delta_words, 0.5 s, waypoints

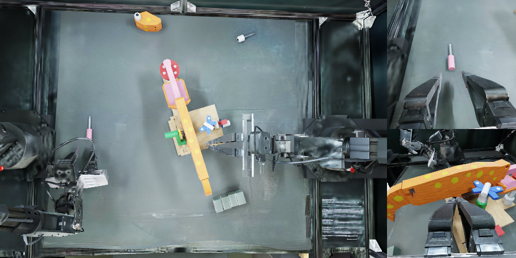R 83 679 -3, -97 24 1, 2 4 100, 0. L -265 801 -18, -2 58 82, 100 0 3, 33. Camera 846, 6 100 5, 100 -6 0

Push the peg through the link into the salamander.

R right 0 L down 34 away 42 tipnear 2 cw 1 tipleft 1 open 1
